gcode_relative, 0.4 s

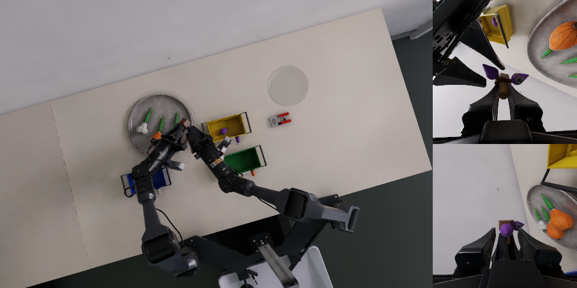R 450 153 169, 92 37 -13, -28 40 -87, 46. L 471 192 179, 57 -69 -45, 34 69 -63, 15. Camera 339 94 1481, 4 -1 -100, -28 -96 0

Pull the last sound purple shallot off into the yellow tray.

T1 G91 G1 X0.0 Y0.3 Z0.3 A-0.5 B-0.1 C-0.3 S19.9
T2 G91 G1 X-0.6 Y-0.5 Z-0.5 A0.1 B0.0 C-0.2 S0.0
